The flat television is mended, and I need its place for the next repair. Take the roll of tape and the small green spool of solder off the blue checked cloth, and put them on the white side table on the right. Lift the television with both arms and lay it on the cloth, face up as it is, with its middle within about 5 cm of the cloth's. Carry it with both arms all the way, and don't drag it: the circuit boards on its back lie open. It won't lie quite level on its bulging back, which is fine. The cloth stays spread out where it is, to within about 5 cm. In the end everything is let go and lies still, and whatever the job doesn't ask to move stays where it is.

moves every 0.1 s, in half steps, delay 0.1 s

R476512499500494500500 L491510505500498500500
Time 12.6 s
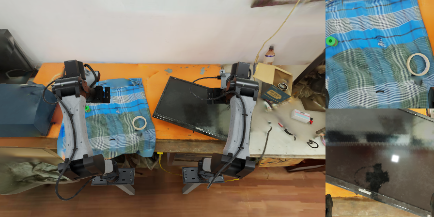C558 R570659365500588547600499502098 L433657364501587549600498502098

R450526498497488499500 L481522512498494501500
R428538496497482499492 L471534520497492499495
R421536496499482498492 L464540524497488499495
R426532496501484497495 L460542530498488501500
R449518500503492497500 L471530526500492500500
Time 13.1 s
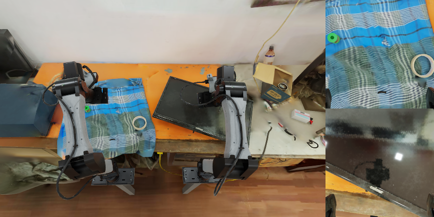C558 R558666365494590543599500515091 L429662365499588547600497506094

R451520502503492497494 L468530527501492502495
R445524502503492497494 L464534529503490501495
R429534499501486497500 L458544531500488500500
R446526499502490499500 L466536528500490500500
R449524500502492499494 L467534530500490500500
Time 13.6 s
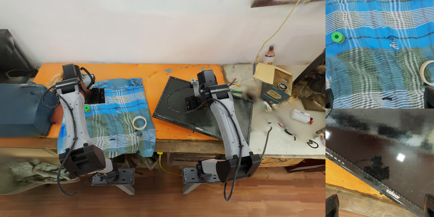C558 R544672364490591540596498527086 L423669369497589545599497512090

R443528503502490499494 L464534529501488502500
R427536500499486498500 L458542531498486501500
R443532503499490498500 L464538524498488501500
R445534506499490498494 L463538527500488500492
R440536506499488498494 L463540525500486500492
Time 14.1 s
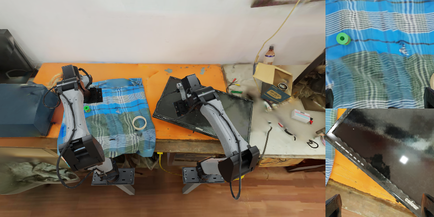C558 R531678364486591538593498537079 L418676373494590543598498517088

R426542503497484497500 L458544529500484500500
R441536503497488497500 L464538524500488500500
R443536503499488498493 L464538524500488500495
R439536502499488498493 L461538526500486500495
R425542499499484498500 L458544529497484499500
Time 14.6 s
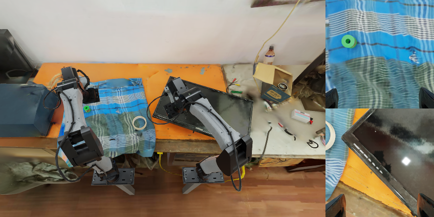C558 R518685364483592534588498547070 L412683377492591542597498524079

R441536501499488496500 L464540523497486499500
R443536503499488498494 L464542523497486499500
R439534504499486498494 L462540523498486501500
R425540501499482496500 L458546525498486501500
R438532500499486498500 L465540520498488501500
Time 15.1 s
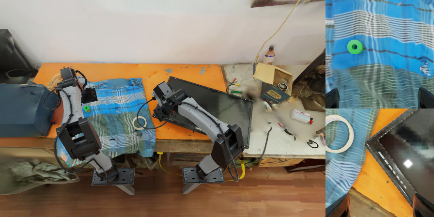C558 R505692363481594530582498557063 L405691382490591539595498531078

R435526504500486500494 L463540521498486501492
R430520508501484502494 L461540521498486501492
R417526506501480502500 L456548525497484499500
R431522503501484502500 L463538521498486501500
R432524501501482502494 L460532524501486502495
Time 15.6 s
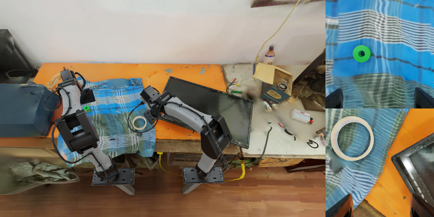C558 R492701363480595525575498566058 L399700385488593535593498537071

R425522501499482503494 L457528527503486501495
R416528500499478503500 L454532531501484502500
R428526498498480501500 L459528527501486502500
R440522495498482501494 L464522524501488502500
R448514499498484501494 L468516523503488503500
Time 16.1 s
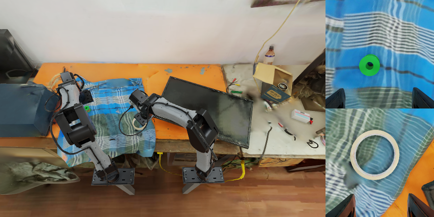C558 R479707363479595522568498573051 L394707389486594532590499543066

R450512498499486503500 L467512521503490503500
R457514495498488501500 L470514518503490503500
R466514494498488501500 L474512516501492502500
R470510494498490501500 L476508516501492502500
R473508496498490501500 L478506515501492502500
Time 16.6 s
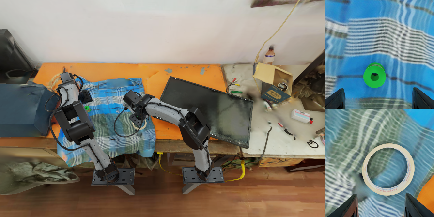C558 R472710363477595520563499577047 L390711391485594531589499546066

R473508496498492501500 L478506511503492501500
R473508496498492501500 L480508510501492502500
R474510493498492501500 L480510510501492502500
R480506493498492501500 L482508509501494502500
R484504493498494501500 L486504508
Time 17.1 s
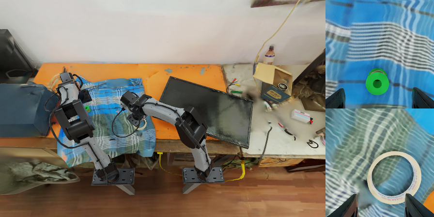C558 R469712363477595519561499579047 L388712392484594531588500548066

R488502496 L486500508
R490502495 L487500505
R490502495 L487500505
R490502495 L487500505
R492502495 L489500504
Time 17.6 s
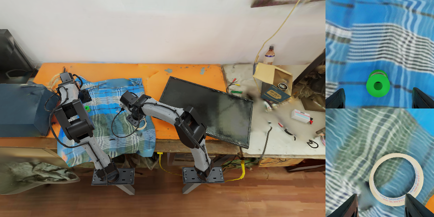C558 R468712363476595518560500580047 L388712393483594531587500549066

R496502495 L493500505
hold
hold
hold
hold
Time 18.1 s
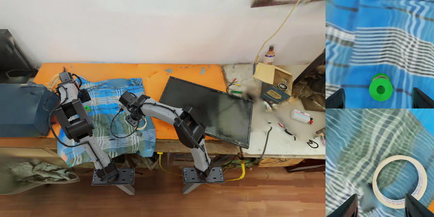C558 R467712363475595518559500581047 L387712393482593531587500550066

R500520496499498498500 L506520493
R499540492 L510540487
R498558488 L515560483
R499566487499496498500 L516562481
R496560491 L511546489
R494546496 L507536495
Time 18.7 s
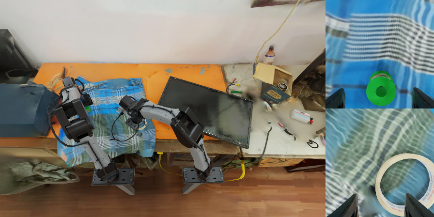C558 R467719361477596516558500582047 L388720391483594530586500550066

R495530498 L507526497
R497526499 L507526495
R502526499 L507526495
R504530499 L508532493
R506532498 L510536492
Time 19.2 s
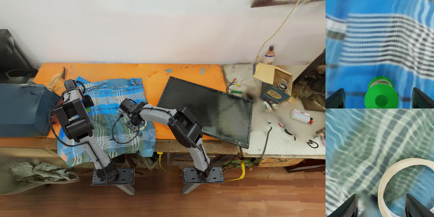C558 R465724361475595517557500582047 L387724391481593532586500550066

R506532498 L511536489
R506530498 L511534489
R505524496500500500495 L511526489497502497495
R507518495500500500495 L509522490497502497495
R507514495499500498490 L511518489497502497490
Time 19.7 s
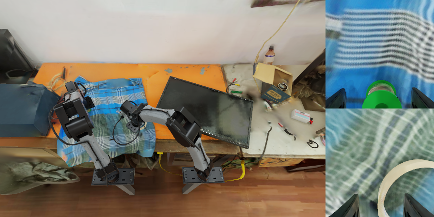C558 R465727361475595517557500582044 L387727392481593532586500550063

R507512495499500498490 L513516489497502497490
R505510496499500498490 L513516489497502497490
R507510497499500498490 L513518489495502498490
R505510496499500498490 L511512489497502497490
R506508498499500498490 L507506495497502499490
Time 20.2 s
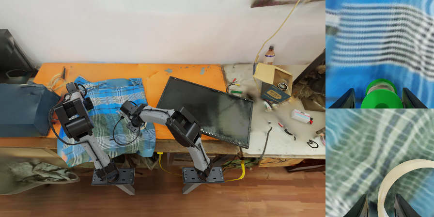C558 R465728361475595517557500582026 L388729391482593532586500550045

R502504499500500500490 L503504497499502498490
R502502499500500500490 L502500499500502500490
R500500500500500500492 L502500499500502500490
R500500500500500500494 L502500499500502500490
R500498500500500500495 L502500499500500500495
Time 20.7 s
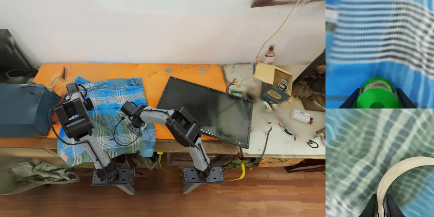C558 R466729360476596517557500582009 L388729390482593531586500550034

R500498500500500500495 L502500499500500500495
R500498500500500500495 L502500499500500500495
R500498500500500500495 L499500498500500500505
R500498500500500500505
hold
hold
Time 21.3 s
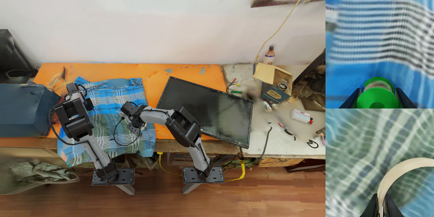C558 R466729360476596517557500582008 L388729390482593531586500550034

hold
R500476500 L502474499
R501452502 L502450499
R499410503 L514418497500504500500
R495370504 L523386498500506500500
R508358505504504505500 L541388501505514502500
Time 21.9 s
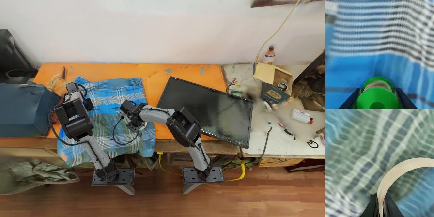C558 R466725360478596515557500582008 L390727388484595528587500550034

R524362501504506505500 L559404503508520503500
R540382498501508502500 L571436496505522502500
R562414504499516498500 L579466489502522499500
R583436511500522500500 L580482484501522497500
R597450518500528500500 L577482488504522499500
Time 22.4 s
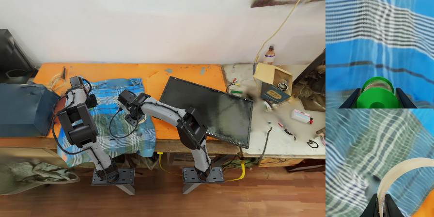C558 R468706361476596517558500581008 L401716387486594531592501539034

R603462518503530501500 L574474493506522500500
R600470519503530503500 L574470497509522501500
R597478518503530503500 L573470500509522501500
R595478523506532504500 L575474499509522501500
R592476527508532503500 L575474501509522501500
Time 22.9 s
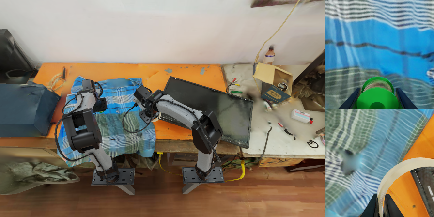C558 R488702363480596518571501571008 L417716383492595530597501525034

R589478526508532503500 L573476500511522500500
R590478527510532505500 L573474500511522500500
R594480526510532505500 L571474501511522500500
R593478524510530503500 L572474502511522500500
R592478527510530503500 L574474502511522500500
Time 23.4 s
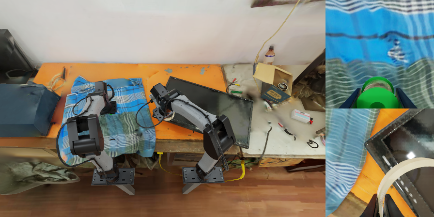C558 R506702366484596522583501556008 L432716380497595531600500510034

R591480525510530503500 L575476501510522498500
R594484522507530502500 L574476502510520498500
R593484520507528502500 L571478501510518498500
R593482520509528501500 L573478500510518498500
R591484514509526501500 L571480501510516498500
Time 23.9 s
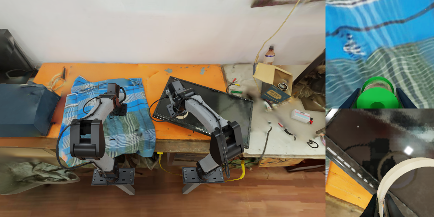C558 R524701370488596526592501539008 L447716377502595531600500492034

R592484512509524501500 L563488502510514498500
R592484512507524502500 L555496503510510498500
R590486512507524502500 L549502505510508498500
R589486509507524502500 L534510510510504498500
R589488504507522502500 L521516515512500498500
